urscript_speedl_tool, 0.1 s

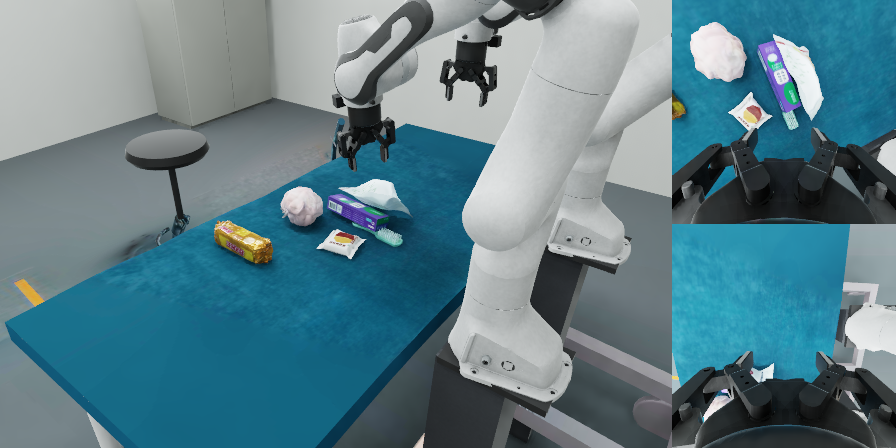R 341 407 1290, 2 100 0, 79 -2 -61, 85. L 78 497 1102, 11 99 8, 92 -13 38, 72. Camera 712, 0 52 85, 100 0 0

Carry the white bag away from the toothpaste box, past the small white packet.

speedl(in_tool([0.000, 0.000, 0.000, 0.00, 0.00, 0.00]), a=5) # right
rq_move(0) # right
speedl(in_tool([0.078, 0.065, 0.066, -0.07, 0.06, -0.58]), a=5) # left
rq_move(39) # left
